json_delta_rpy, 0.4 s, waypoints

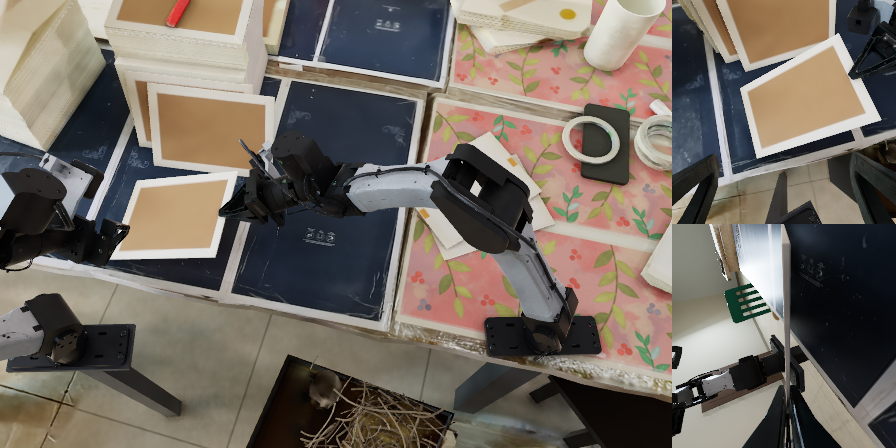R 211 139 102, -10 92 -39, -9 -40 -91, 5. L 141 316 226, 57 -28 -77, -45 -89 -1, 95. Camera -256 -29 1026, 43 -2 -90, -3 -100 1

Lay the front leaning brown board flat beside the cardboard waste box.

{"right": {"position": {"x": 1.8, "y": 0.1, "z": -2.8}, "rotation": {"roll": 0.2, "pitch": -1.1, "yaw": 0.0}, "grip": 0.19}, "left": {"position": {"x": 0.1, "y": 0.1, "z": 0.0}, "grip": 0.98}}
